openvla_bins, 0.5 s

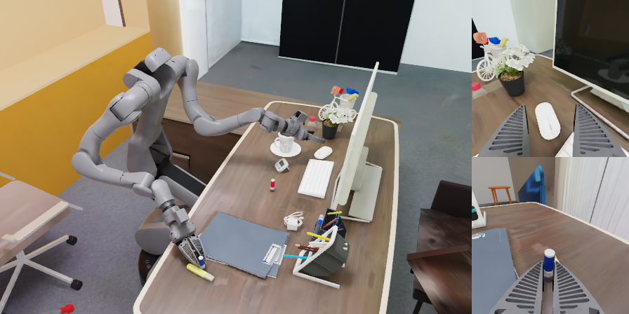R -132 397 1557, 53 78 -32, -80 34 -49, 17. L 416 -102 2111, 78 19 59, 44 51 -74, 89. Camera 1240, 0 -83 -56

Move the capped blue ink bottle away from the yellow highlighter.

138 95 123 129 121 122 0 128 128 128 128 128 128 190
